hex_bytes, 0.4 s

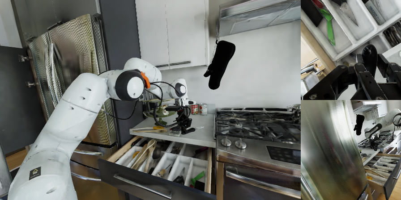R 193 365 764, 0 98 -21, -44 18 88, 26. Camera 431, -2 17 98, 100 9 0

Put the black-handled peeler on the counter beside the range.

6DF88288980482B85FFFF
